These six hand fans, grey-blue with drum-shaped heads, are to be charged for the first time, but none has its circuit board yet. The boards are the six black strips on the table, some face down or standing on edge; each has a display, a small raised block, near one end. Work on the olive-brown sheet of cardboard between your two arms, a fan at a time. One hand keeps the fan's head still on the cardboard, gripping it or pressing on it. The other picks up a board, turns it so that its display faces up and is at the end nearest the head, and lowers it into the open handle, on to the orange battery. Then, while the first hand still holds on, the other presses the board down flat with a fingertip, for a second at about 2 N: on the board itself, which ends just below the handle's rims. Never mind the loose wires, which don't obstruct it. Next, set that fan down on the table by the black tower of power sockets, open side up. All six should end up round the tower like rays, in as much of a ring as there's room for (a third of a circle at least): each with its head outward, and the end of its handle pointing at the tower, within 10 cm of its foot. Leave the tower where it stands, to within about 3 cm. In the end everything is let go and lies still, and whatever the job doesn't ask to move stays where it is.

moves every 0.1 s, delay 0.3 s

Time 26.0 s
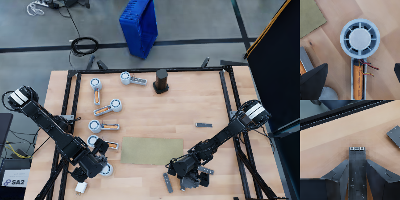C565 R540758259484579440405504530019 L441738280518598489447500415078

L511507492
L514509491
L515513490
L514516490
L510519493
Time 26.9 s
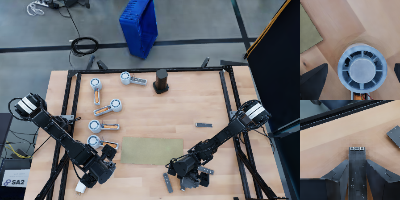C565 R540758259484579440405504530019 L449747276518598489447500415078

L499502500
L500500500500500500464
L500500501500500500464
L500500500500500500475
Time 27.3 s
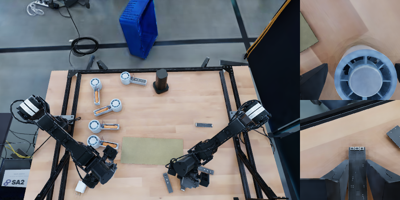C565 R540758259484579440405504530019 L449752276518598489447500415078

L499500500500500500484
L500500500500500500484
L500500501500500500484
L500500500
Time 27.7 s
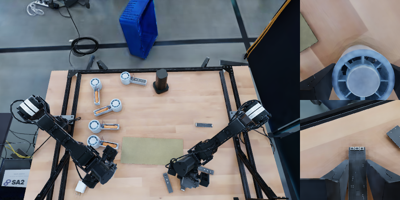C565 R540758259484579440405504530019 L449752276518598489447500415059

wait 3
L503490502
L506480502500499500490
L521471507500495500490
L534469512500492500490
L552479519500488499490
L562491523500486499490
L569497525499485500490
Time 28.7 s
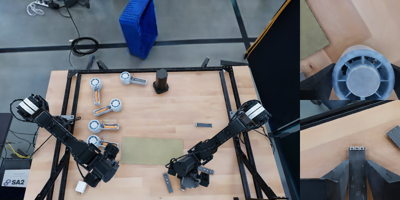C565 R540758259484579440405504530019 L454744278518598490451500413059

L570498526499485500490
L570497526500485500490
L570496526500484500490
L566497524500485499490
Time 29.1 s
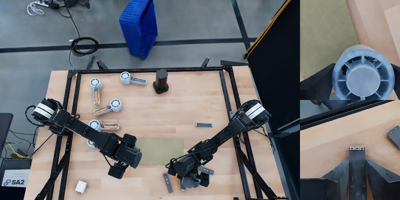C565 R540758259484579440405504530019 L479740288519598494469500405059

L561499522500486499490
L545508516500490500490
L531514511499493500490
L515521505500497500490
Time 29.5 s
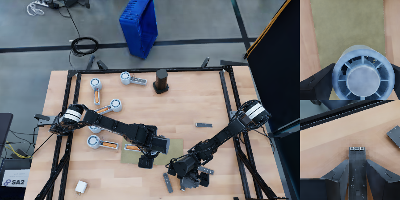C565 R540758259484579440405504530019 L506741298520598498489500401059

L506523501
L501519500
L501513500
L501504500500500500521
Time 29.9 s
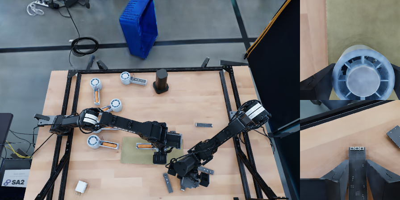C565 R540758259484579440405504530019 L516748302520598499498500400059

L500501500500500500521
L501500500500500500517
hold
hold
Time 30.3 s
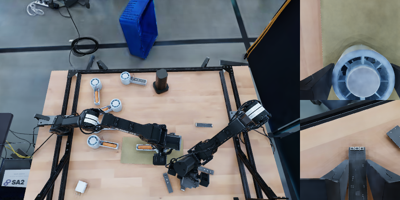C565 R540758259484579440405504530019 L516751302520598499498500400069

hold
hold
hold
hold
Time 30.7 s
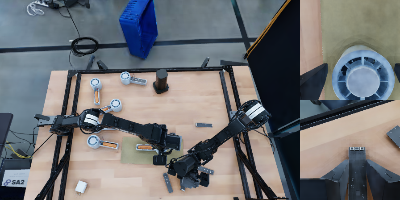C565 R540758259484579440405504530019 L516751302520598499498500400078

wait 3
R501497500 L500490500
R501494501 L499480500
R505488509498500503490 L496467501499501498500
R511486517497499505490 L493460503498503497500
R518482530495499511490 L485469506496508493500
R522478540493498515490 L479481509494511490500
R521475547493499518490 L474490512494515486500
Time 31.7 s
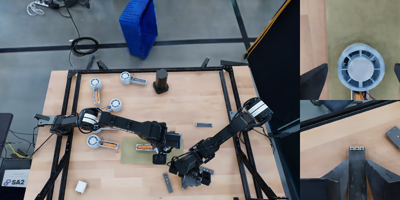C565 R543754262482577439405502530019 L515740302522597498496499400078

R519472547494499520490 L473490513494517483500
R513471546495499522490 L473490514496518481500
R508471544496499522490 L475491514498518480500
R502470541498499523490 L478490513500518478461
